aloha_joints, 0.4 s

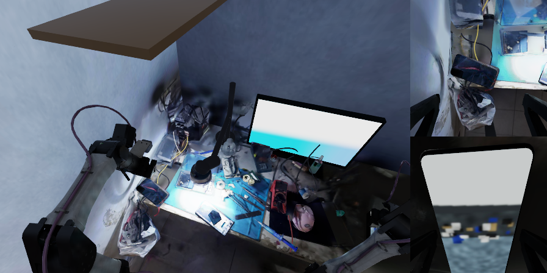R joints -62 130 99 -60 0 -34, 196 -685 38, -1 2 -100, -48 -88 -1, 89. L joints -4 86 83 -63 5 11, 343 275 240, 39 -11 -91, -26 -96 0, 89. Camera -95 20 879, 69 2 -72, 2 -100 -1
[-0.064, 1.495, 1.441, -1.105, 0.082, 0.188, 1.00, -1.088, 2.264, 1.722, -1.055, 0.000, -0.587, 1.00]

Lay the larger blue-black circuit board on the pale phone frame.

[-0.064, 1.495, 1.441, -1.105, 0.082, 0.188, 1.00, -0.999, 1.901, 1.375, -0.879, -0.146, -0.677, 0.77]
